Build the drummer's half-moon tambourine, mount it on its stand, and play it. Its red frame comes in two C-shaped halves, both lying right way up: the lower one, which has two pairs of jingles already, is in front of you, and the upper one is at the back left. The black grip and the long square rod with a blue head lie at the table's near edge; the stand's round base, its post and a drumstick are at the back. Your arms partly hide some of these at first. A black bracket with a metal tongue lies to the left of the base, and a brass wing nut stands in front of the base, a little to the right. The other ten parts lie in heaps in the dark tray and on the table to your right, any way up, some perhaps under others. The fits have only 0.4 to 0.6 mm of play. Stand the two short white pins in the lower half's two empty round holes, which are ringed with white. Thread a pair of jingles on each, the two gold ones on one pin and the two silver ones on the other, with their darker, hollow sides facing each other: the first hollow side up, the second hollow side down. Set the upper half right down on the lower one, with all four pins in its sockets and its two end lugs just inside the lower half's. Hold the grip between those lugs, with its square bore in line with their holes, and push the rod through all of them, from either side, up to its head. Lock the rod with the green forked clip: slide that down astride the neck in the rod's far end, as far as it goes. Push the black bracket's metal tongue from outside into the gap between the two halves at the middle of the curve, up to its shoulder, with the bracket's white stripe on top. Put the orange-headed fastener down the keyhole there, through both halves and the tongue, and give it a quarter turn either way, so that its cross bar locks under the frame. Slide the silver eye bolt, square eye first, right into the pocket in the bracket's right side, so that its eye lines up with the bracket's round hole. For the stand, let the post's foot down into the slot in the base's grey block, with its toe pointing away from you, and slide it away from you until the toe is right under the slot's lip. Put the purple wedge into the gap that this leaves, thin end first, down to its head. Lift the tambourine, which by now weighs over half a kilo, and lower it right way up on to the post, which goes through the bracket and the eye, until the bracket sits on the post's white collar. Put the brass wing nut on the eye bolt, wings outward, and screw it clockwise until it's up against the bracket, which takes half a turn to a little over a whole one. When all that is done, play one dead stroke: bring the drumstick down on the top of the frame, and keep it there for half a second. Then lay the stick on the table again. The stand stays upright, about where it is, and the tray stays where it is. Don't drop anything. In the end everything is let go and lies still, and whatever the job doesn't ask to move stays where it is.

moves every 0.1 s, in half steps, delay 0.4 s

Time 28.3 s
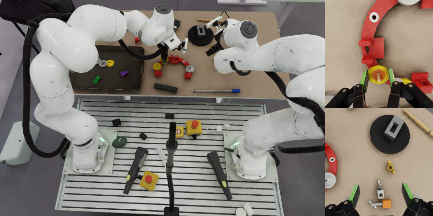C566 R565744444485588546581484557088e606630323 L500764440502600500496500400045e424642367

L500500500500500500508
L500500500500500500508
hold
hold
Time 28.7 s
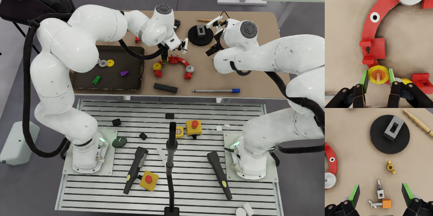C566 R565744444485588546581484557088e606630323 L501765440501600500496500400045e425643367

hold
R502500498496508501460 L500488500
R507500497493514505460 L500476500
R513498495484528509460 L488452497
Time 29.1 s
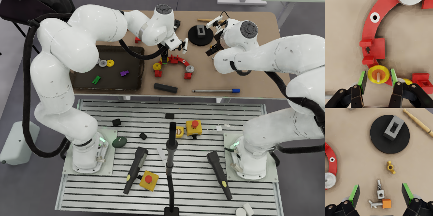C566 R565744444485588546581484557088e606630323 L501765440501600500496500400053e425643367

R519498490477542513461 L481438494500500502500
R519498490471546512470 L444436492501502506500
R517498489470548514480 L416444490502502509500
R521504490472548514489 L394452489503500507500
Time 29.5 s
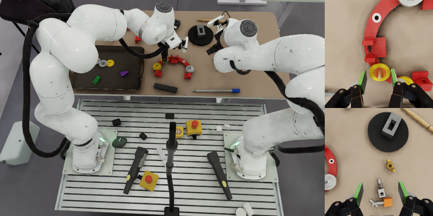C566 R566745444486589544584487553076e606630323 L501763441501600501496501400053e424642366

R523508491473548513500 L394454487503500507500
R523514489471550512500 L395460484
R523514489471550512500 L397464486499502504500
R523516489471548512500 L392468487499502504500
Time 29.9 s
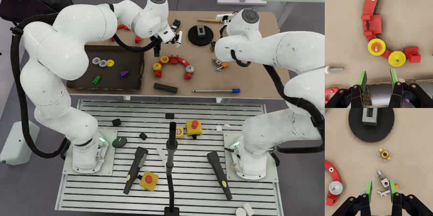C566 R570745442489595530598504522040e605630322 L491750440497600502496502400053e419637357

R523518489471548512500 L394470487
R523522491469548510500 L393476485500500502500
R523524491469548510500 L390478487
R519526490469548510500 L390482487496500499500
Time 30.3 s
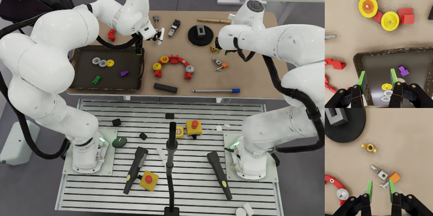C566 R575747439488598514597514482037e604630326 L468741438493600503495503400053e411632343

R519526490469548510500 L390488487
R516524491472542506500 L410496489
R513522495476536507500 L430500491498500498500
R505512495483524504500 L468502495
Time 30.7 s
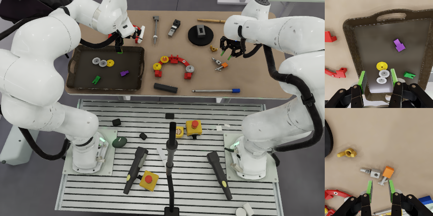C566 R581753436482598495579512440037e604631335 L442735436490600502496502400053e405631329

R505506497489514504500 L490502498
R500500498496506501500 L507500497
hold
hold
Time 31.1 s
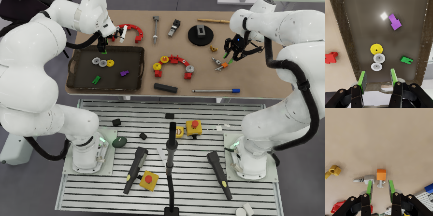C566 R584758434473595483558502418037e605632343 L425733435491600500497500400053e401632323

hold
hold
hold
R498512500
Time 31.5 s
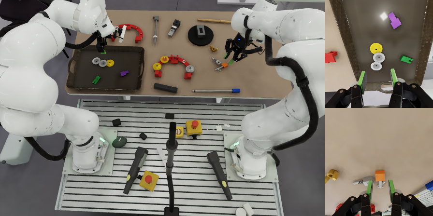C566 R585759434472594481554499416037e605632345 L425734434492600500496500400053e401632323

R496522499
R496528499
R498524502
R498516502
R498516502
R496514501
R498514502
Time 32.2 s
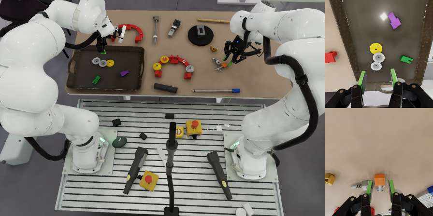C566 R584763433472594481554499416037e605633347 L424734434492600500496500400053e401632323

R498514502
R498512500
R498508502
hold
